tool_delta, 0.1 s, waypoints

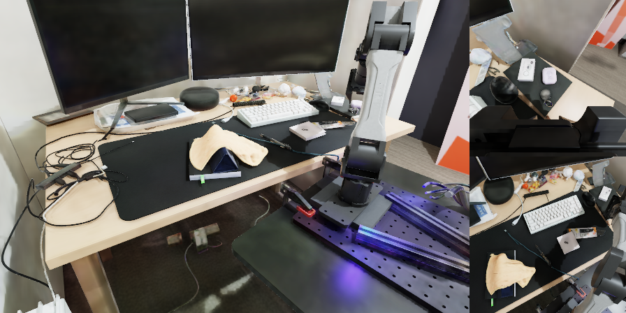R 479 335 999, 28 73 62, 92 -1 -40, 46. Camera 410, 1 50 86, 100 -1 0

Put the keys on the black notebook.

R514497480502506500499
